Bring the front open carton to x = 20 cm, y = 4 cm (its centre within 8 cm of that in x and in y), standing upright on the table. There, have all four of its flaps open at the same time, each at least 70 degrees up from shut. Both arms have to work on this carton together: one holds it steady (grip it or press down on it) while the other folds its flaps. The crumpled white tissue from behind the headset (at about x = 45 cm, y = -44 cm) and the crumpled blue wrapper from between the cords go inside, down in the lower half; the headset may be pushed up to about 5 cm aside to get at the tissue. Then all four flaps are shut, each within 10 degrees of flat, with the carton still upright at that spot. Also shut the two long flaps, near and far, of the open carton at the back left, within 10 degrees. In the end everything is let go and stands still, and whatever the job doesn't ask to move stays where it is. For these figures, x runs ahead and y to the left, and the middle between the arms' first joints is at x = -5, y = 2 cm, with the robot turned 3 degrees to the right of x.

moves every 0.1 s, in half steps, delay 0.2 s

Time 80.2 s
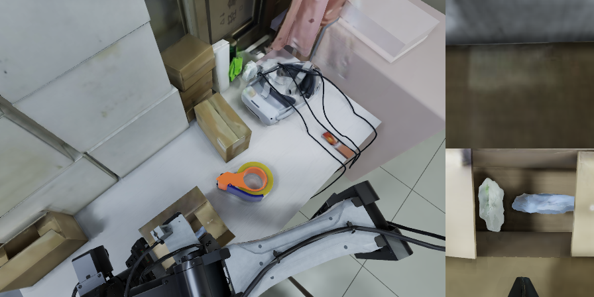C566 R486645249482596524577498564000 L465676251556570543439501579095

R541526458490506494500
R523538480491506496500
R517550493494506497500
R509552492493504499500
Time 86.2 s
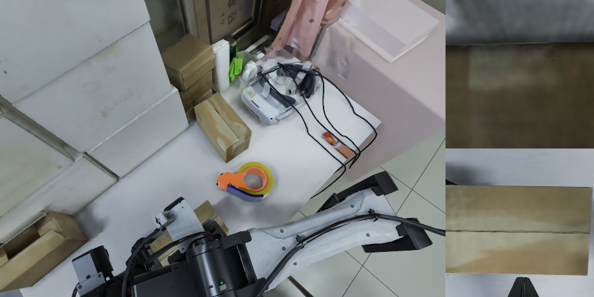C566 R486636258476592531577499563000 L466676250556570543439501579095

R506484503
R504486502
R501488502
R500492500
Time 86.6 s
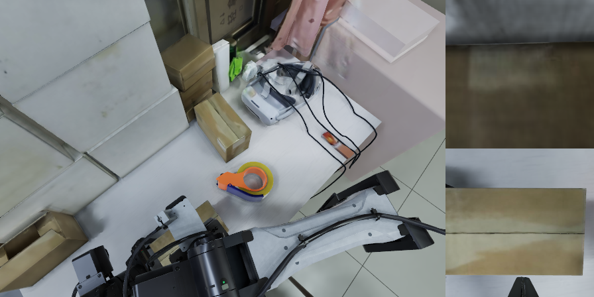C566 R487635258476592532578499563000 L466676250556570543439501579095

R497496499
hold
hold
hold
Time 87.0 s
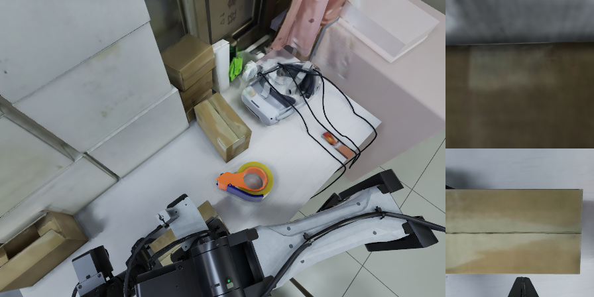C566 R487634258475592531578500562000 L466676250556570543439501579095

hold
hold
L500500500500498500514
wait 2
L501478522515504498500
L498468533521504497500
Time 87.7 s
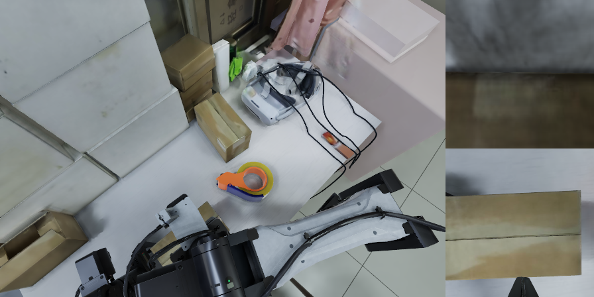C566 R487634258475592531578500562000 L465681246554575537437508577098

L498468533521504497500
L484450521520504498500
L471434505520504498500
L454420484514504504500
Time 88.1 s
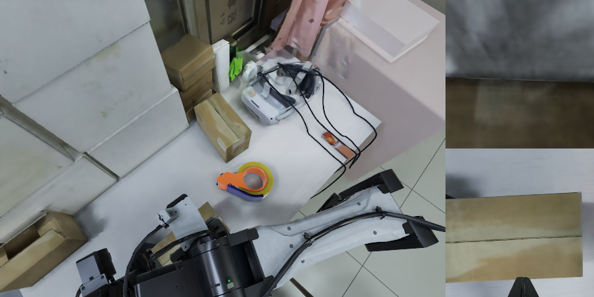C566 R487634258475592531578500562000 L465679248554574539437506577098

L448414470509504508500
L440408463506504522500
L432406458499502535500
L423410454494500542500
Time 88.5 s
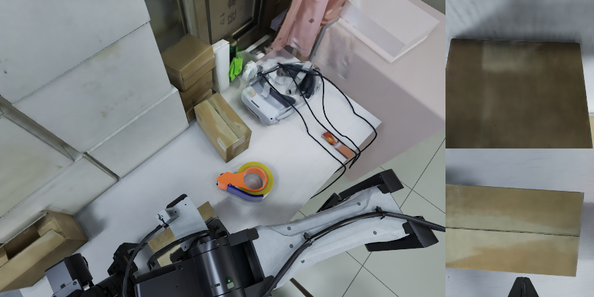C566 R486634258475591531578500562000 L454667246550574544435499576098

L417414455490500547500
L411428461488498548495
L410438466486496549495
L409452478488492548492
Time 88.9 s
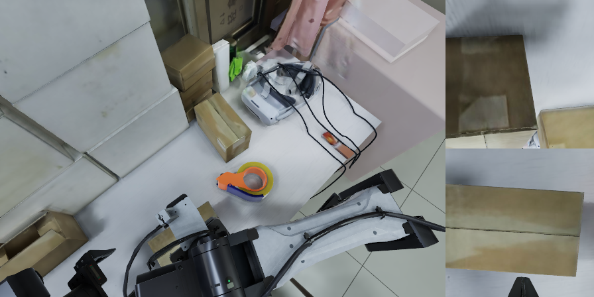C566 R486634258475591531578500562000 L440652243531584545434485574096

L408462488490490547492
L427474493494492538492
L420480502494490538492
L409480510496488541492
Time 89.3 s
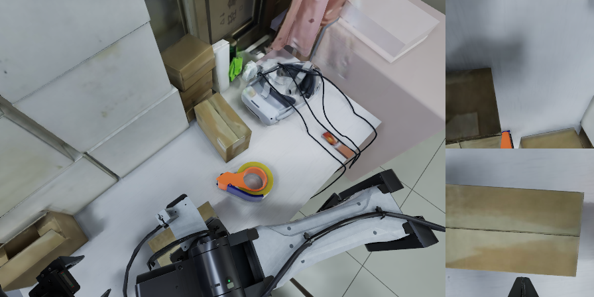C566 R486634258475591531578500562000 L429646240510591541435475571085

L415480516498490538492
L405478519500488541492
L399476521500486544492
L408476520499486539492
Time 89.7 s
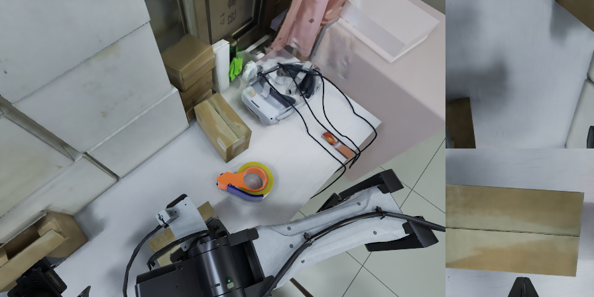C566 R486634258475591531578500562000 L419644242496592539436468570074

L404472522500484541492
L406472521500486541492
L408470520500486541492
L428474518503490533492
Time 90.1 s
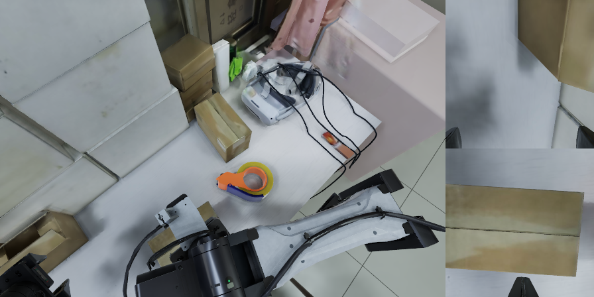C566 R486634258475591531578500562000 L408642244479591536438460567062

L435474516503490530492
L440474516502492529492
L441474517503492526492
L445474517503494526492
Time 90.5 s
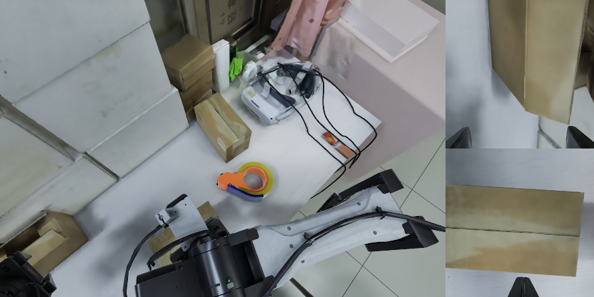C566 R486634258475591531578500562000 L401641245468589533439454565050

L451476514504494523492
L455476514503494521492
L455476514503496521492
L456476516503496521492
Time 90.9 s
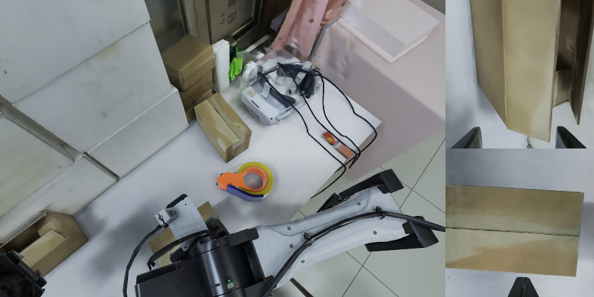C566 R486634258475591531578500562000 L397640246462587532441451564039

L460476514505496520492
L466478513504496519492
L469478511504498516492
L474480510503498514492
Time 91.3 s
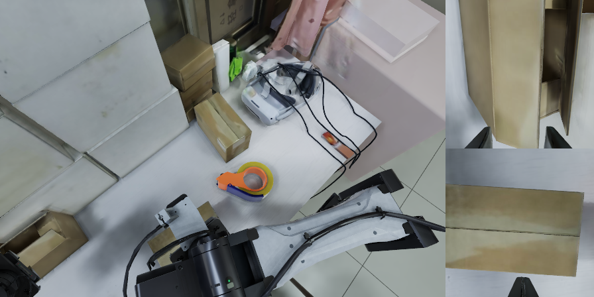C566 R486634258475591531578500562000 L394640246458586531441449563027

L474480510505500513492
L476482511505500513492
L476482511505500513492
L481484511504500511494
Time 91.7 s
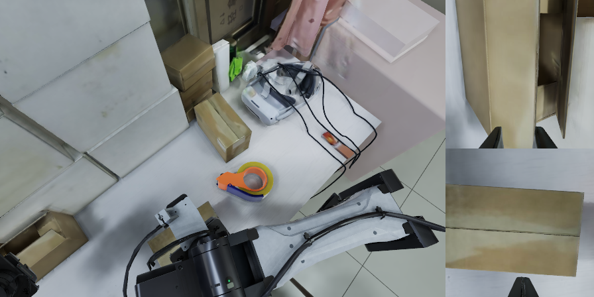C566 R486634258475591531578500562000 L393639247457585531442448562015

L486488508502500508495
L493492504500502504495
L497498499499502503495
L502502499
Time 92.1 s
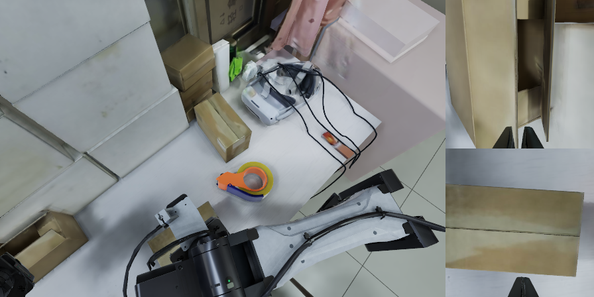C566 R486634258475591531578500562000 L391637248453582532444444561003

hold
L503504498
L502504496
L502504496
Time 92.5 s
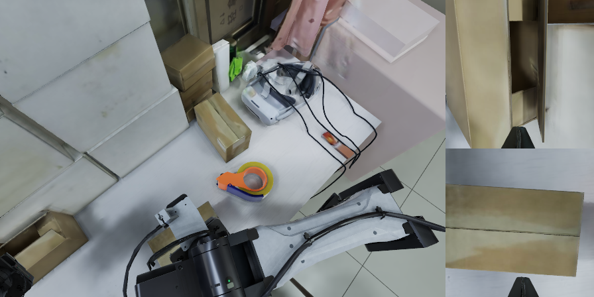C566 R486634258475591531578500562000 L390637248452582532445443562000

L503504498
L503504498
L503504498
L503504498
L495530507
L486558515
L479576524
L475586525
L477584524
L477564524505498504500
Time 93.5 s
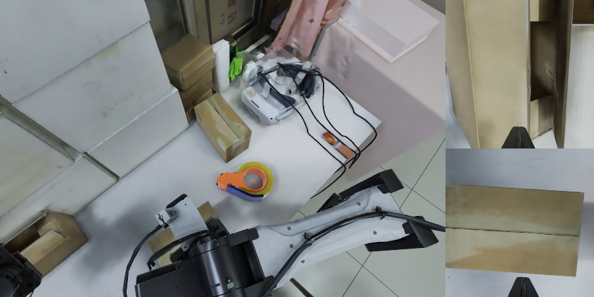C566 R486634258475591531578500562000 L389648249454584530444446563000

L475546525507498505500
L474534526507498505500
L477536524505498504500
L483528519
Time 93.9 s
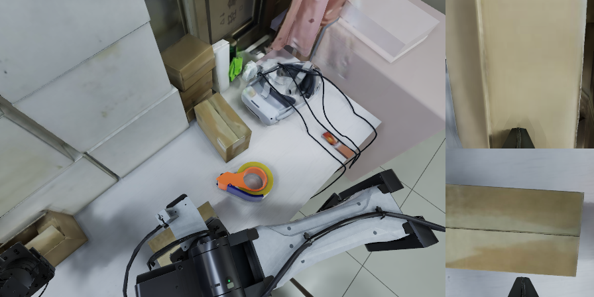C566 R486634258475591531578500562000 L387658251454583531444446563000

L490520510
L498520504
L502520499
L501488502
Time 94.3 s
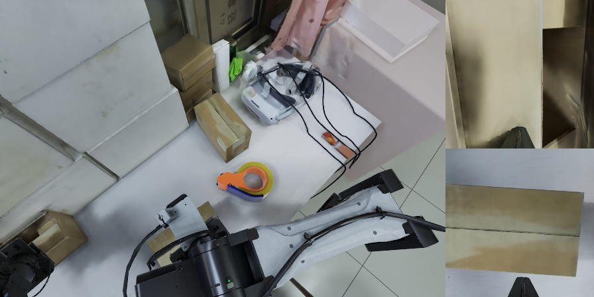C566 R486634258475591531578500562000 L384658254451581533446443561000

L498456504
L495424507
L493398508
L480426525
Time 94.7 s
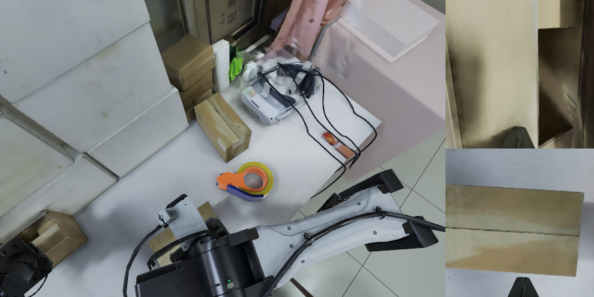C566 R486634258475591531578500562000 L383654255452582532445443562000

L469468538496498493500
L459506553492498491500
L473520538492500491500
L492522518496500493500
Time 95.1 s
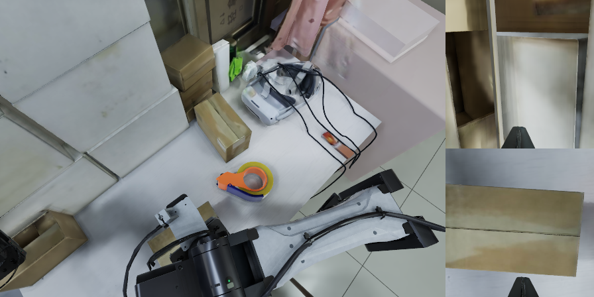C566 R486634258475592531578500562000 L376643261450580534446441561000

L505518502
L507520501
L506530499
L505528502
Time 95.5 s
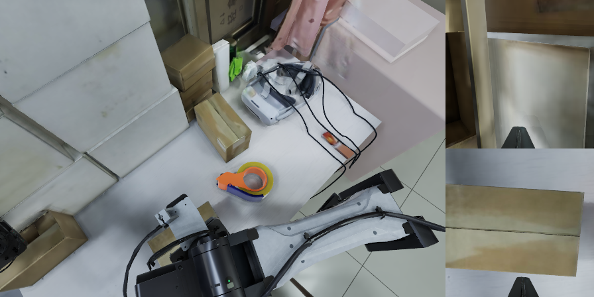C566 R486634258475592531578500562000 L375649263454583531444446563000

L502522503506498503500
L504516502507498505500
L506512499508498507500
L509508495508498507500
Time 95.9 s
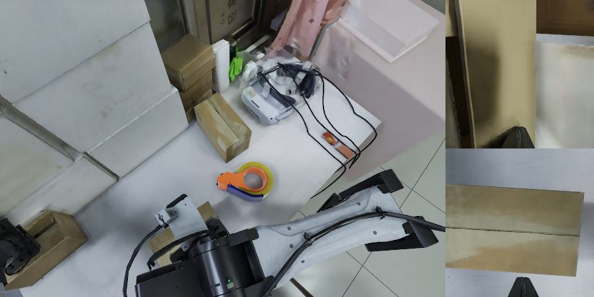C566 R486634258475592531578500562000 L377659262455585529443448564000

L515520489
L513518490
L513518490
L520486482496498493500
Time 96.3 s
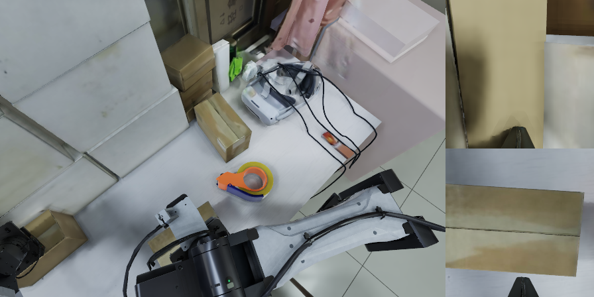C566 R486634258475592531578500562000 L377659262451580533446442561000

L528454473496498493500
L544426456492498491500
L554398449495498491500
L560376440497498495500
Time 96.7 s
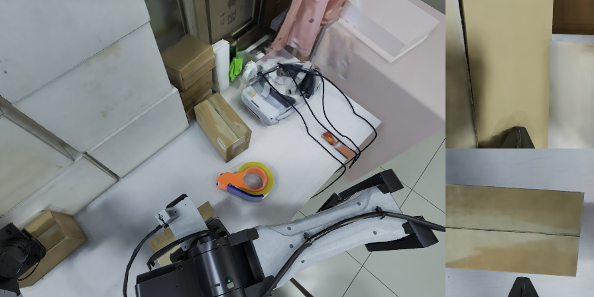C566 R486634258475592531578500562000 L379658259453583531444445563000

L569372431497498495500
L577382424493498492500
L579392421492498491500
L559428441492498491500
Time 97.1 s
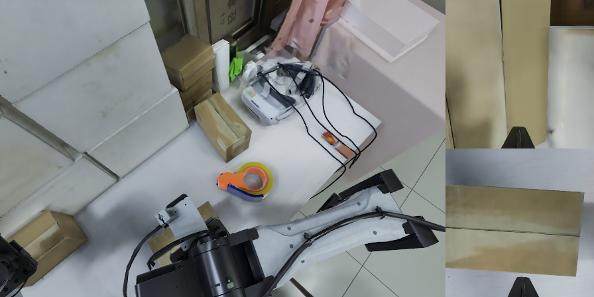C566 R486634258475592531578500562000 L388641251455584529443447564000

L539458459494498494500
L522482478495498496500
L513488486
L508484491
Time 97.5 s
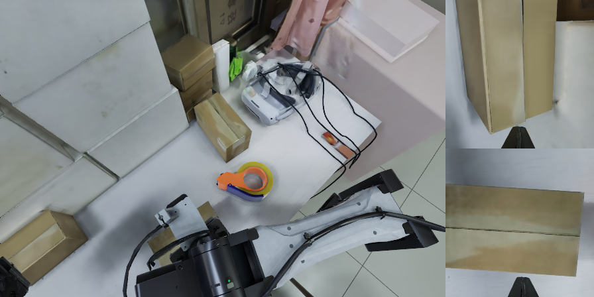C566 R486634258475592531578500562000 L394633245457586527442451565000

L507482492
L504480495
L503482498
L502484499
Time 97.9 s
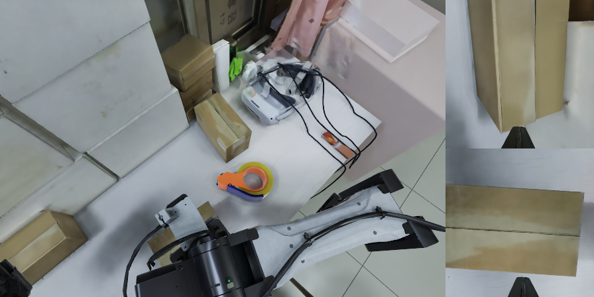C566 R486634258475592531578500562000 L395634244459588525441453566000

L502488499
L501492502
hold
hold
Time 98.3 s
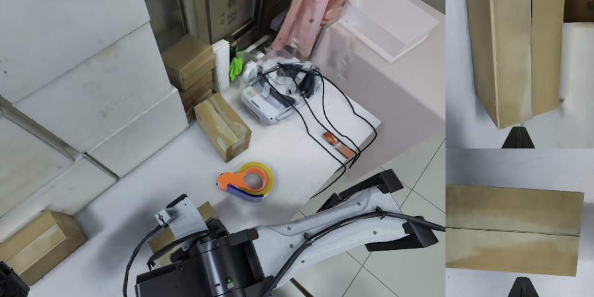C566 R486634258475592531578500562000 L395631243457587526441452565000

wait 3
R500500500500500500540 L498502501500500500540
R500500500500500500540 L498502501500500500540
R500500500500500500540 L498502501500500500540
R500500500500500500540 L498502501500500500540
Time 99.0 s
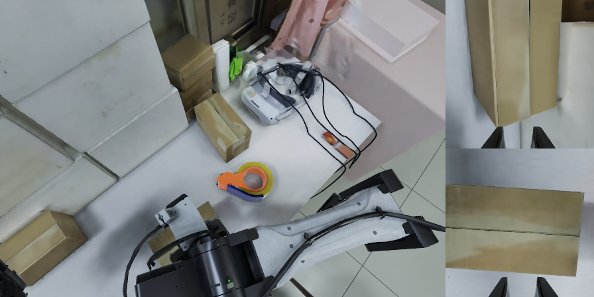C566 R486634258475592531578500562038 L395631244457587526441452565039

R500500500500500500540 L498502501500500500540
R500500500500500500531 L500502500500500500531
R500500500500500500516 L500502500500500500516
R500500500500500500507 L500502500500500500506
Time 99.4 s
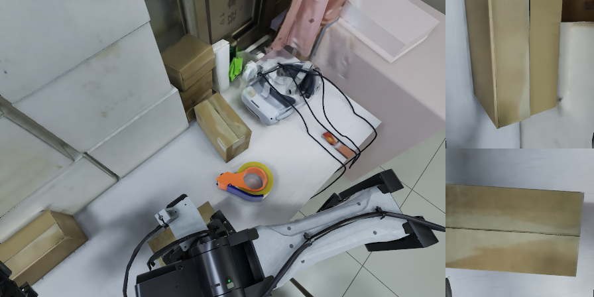C566 R486634258475592531578500562091 L395631244457587526441452565092

hold
hold
hold
hold
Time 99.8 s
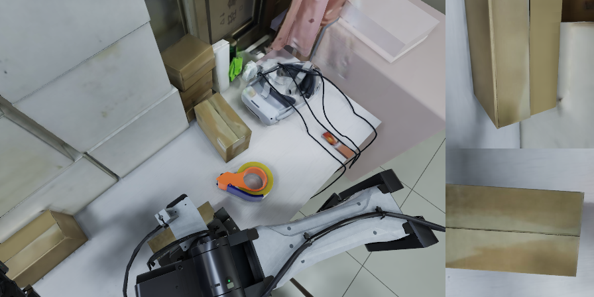C566 R486634258475592531578500562097 L395631244457587526441452565097

hold
hold
hold
hold
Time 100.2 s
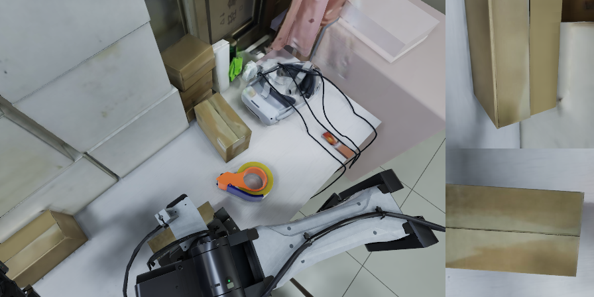C566 R486634258475592531578500562097 L395631244457587526441451565097

hold
hold
hold
hold
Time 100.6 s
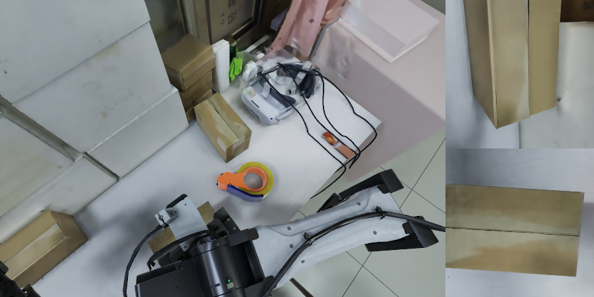C566 R486634258475592531578500562097 L395631244457586526441451565097

hold
hold
hold
hold
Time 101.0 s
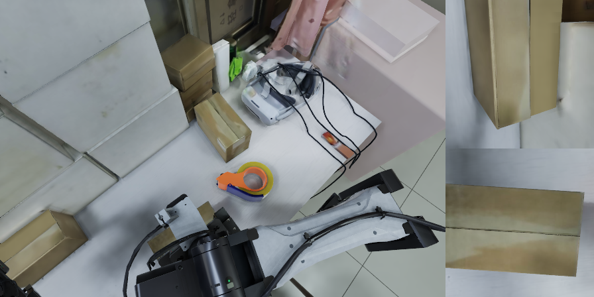C566 R486634258475592531578500562097 L395632244457587526441451565097

done
